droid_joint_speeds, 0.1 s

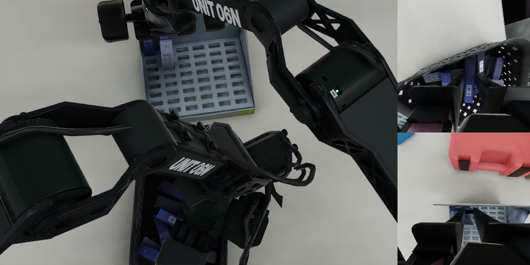R joints 35 158 125 -34 12 26, 490 26 110, 41 6 -91, 14 -99 0, 17. L joints -62 147 82 -35 1 53, 178 -19 42, -8 12 -99, -91 40 12, 18. Camera -13 -13 838, 40 -2 -92, -2 -100 1

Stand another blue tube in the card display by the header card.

[0.01, 0.04, 0.04, -0.04, 0.02, 0.01, 1.00, 0.00, 0.00, 0.00, 0.00, 0.00, 0.00, 1.00]
